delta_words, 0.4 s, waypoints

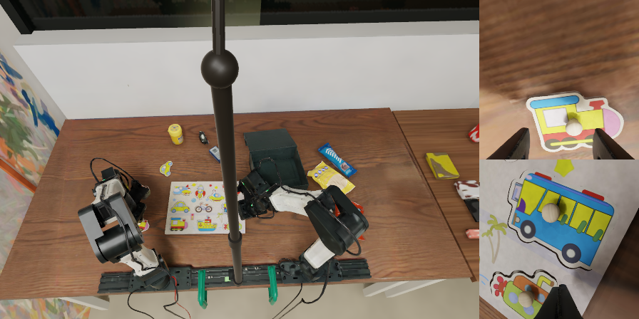R 10 962 416, -45 89 11, 85 38 37, 0. L -380 958 398, -2 100 3, 95 2 -30, 40. Camera 997, 0 82 57, 100 0 0

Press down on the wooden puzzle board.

R right 8 down 18 near 10 tipnear 3 cw 1 tipright 3 L right 6 down 20 near 12 tipnear 2 tipright 1 close 1
